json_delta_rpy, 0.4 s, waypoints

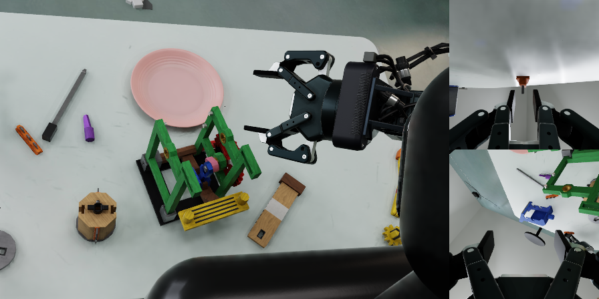R 339 -41 325, 50 59 -63, -84 18 -51, 72. L 339 537 28, 71 50 -50, -58 82 -1, 27. Camera 3 203 857, 42 -30 -85, -15 -95 27

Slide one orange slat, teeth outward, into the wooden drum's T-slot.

{"right": {"position": {"x": 0.1, "y": 0.1, "z": -0.2}, "grip": 0.83}, "left": {"position": {"x": 1.4, "y": -0.5, "z": -1.6}, "rotation": {"roll": 0.0, "pitch": 0.3, "yaw": 0.3}, "grip": 0.00}}
